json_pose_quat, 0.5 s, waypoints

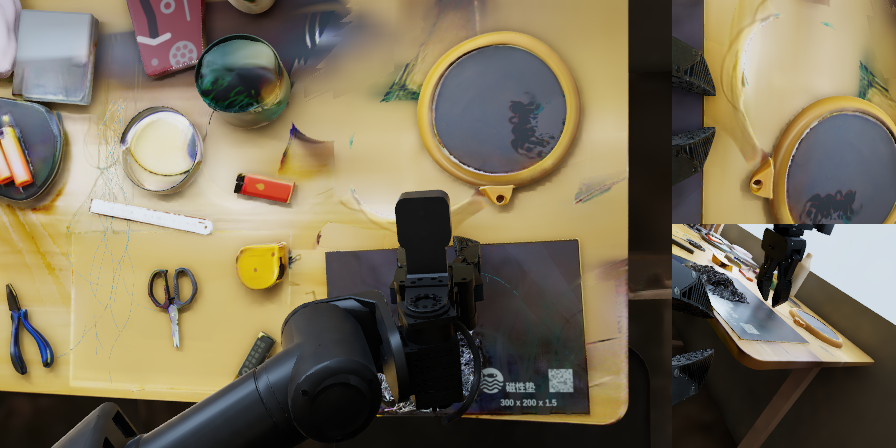R 41 -149 22, 84 48 -26, 10 -60 -80, 31. L 313 51 12, 39 3 -92, 6 -100 0, 31. Camera 300 -2 863, 4 21 -98, 1 -98 -21
{"right": {"position": [0.041, -0.149, 0.022], "rotation": [0.412, -0.772, 0.178, -0.450], "gripper": 0.031}, "left": {"position": [0.313, 0.051, 0.012], "rotation": [0.007, -0.979, -0.029, -0.201], "gripper": 0.031}}

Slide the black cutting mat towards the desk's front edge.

{"right": {"position": [0.039, -0.128, 0.012], "rotation": [0.512, -0.747, 0.205, -0.371], "gripper": 0.030}, "left": {"position": [0.273, 0.047, 0.008], "rotation": [0.007, -0.981, -0.023, -0.194], "gripper": 0.030}}
